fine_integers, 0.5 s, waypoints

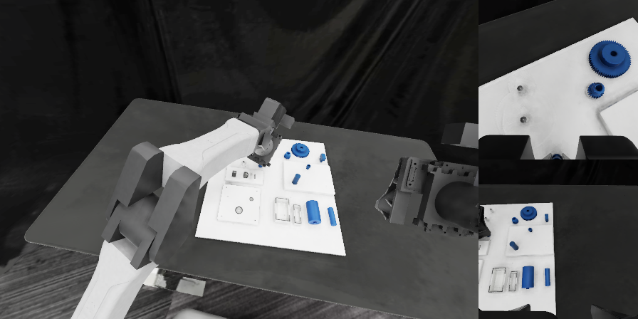R 332 -246 217, 70 0 -71, 1 -100 1, 74. L 535 5 24, 53 -24 -81, -41 -91 0, 10. Camera 128 34 548, 61 6 -79, 17 -98 5
33233,-24608,21683,29037,250,11910,7400,53451,507,2367,28153,-6032,9001,971

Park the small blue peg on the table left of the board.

33230,-24608,21671,29048,245,11888,7400,50677,3521,8916,28460,-5303,9105,0
